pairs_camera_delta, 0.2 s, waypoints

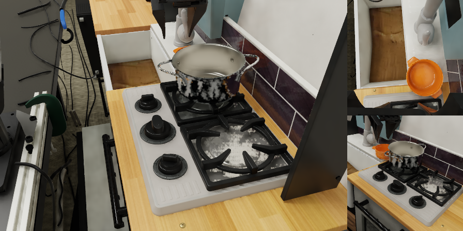R 6 -162 586, -7 43 90, 99 -11 13, 47. Camera 343, 0 -79 -61

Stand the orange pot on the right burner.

position x=+14 y=-15 z=+3 rotation rx=+5.2 ry=-7.9 rz=-10.2 grip=-1
